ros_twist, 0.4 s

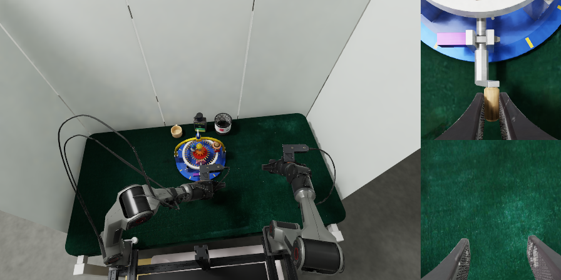R 260 -345 182, 57 -4 -82, -7 -100 0, 51. L 237 -36 71, 43 3 -90, 2 -100 -2, 12. Camera -141 -42 1051, 53 -3 -85, -8 -100 -1

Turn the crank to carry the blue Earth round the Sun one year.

right_twist: {linear: {x: 0.000, y: 0.000, z: 0.000}, angular: {x: 0.00, y: 0.00, z: 0.00}}
right_gripper: {position: 0.052}
left_twist: {linear: {x: -0.001, y: -0.013, z: -0.031}, angular: {x: 0.00, y: 0.00, z: 0.00}}
left_gripper: {position: 0.006}
